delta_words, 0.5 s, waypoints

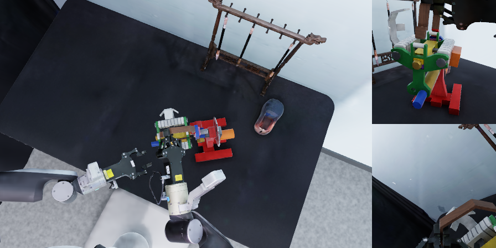R -48 729 153, -15 -7 99, 65 74 16, 4. L -137 907 102, 88 23 41, 43 -2 -90, 37. Camera 1029, 0 97 24, 100 0 0

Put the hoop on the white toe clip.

R left 10 near 2 tipaway 0 close 4 L right 0 open 1
